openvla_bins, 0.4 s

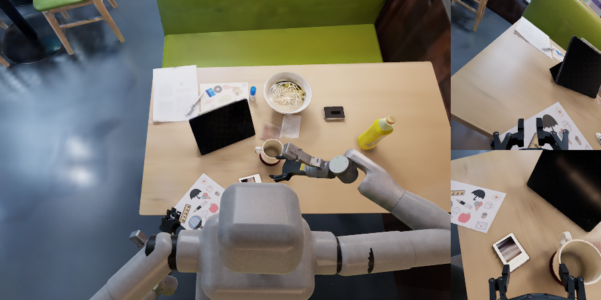R 188 63 1089, -69 1 72, 34 -88 33, 70. L -205 237 1123, -1 -79 62, 78 -39 -49, 18. Camera 1188, -2 -36 -93

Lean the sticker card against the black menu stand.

128 128 128 128 128 128 255 130 159 124 136 225 136 120
